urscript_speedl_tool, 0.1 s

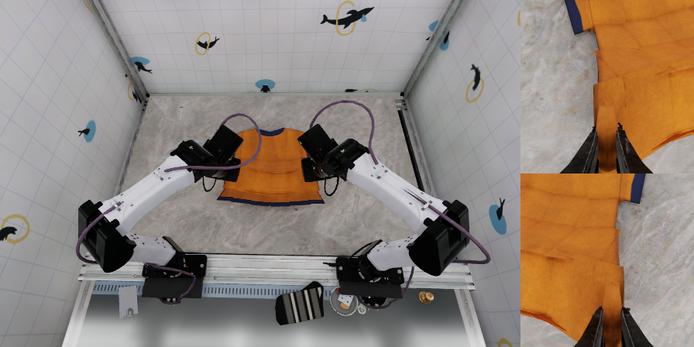R 138 761 439, -7 90 43, 99 0 16, 11. L -124 753 443, 11 89 45, 97 0 -24, 11. Camera 949, -3 87 49, 100 3 0

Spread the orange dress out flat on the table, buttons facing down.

speedl(in_tool([-0.001, -0.002, -0.004, 0.00, 0.00, 0.00]), a=5) # right
rq_move(255) # right
speedl(in_tool([-0.006, 0.002, 0.003, 0.00, 0.00, 0.00]), a=5) # left
rq_move(255) # left
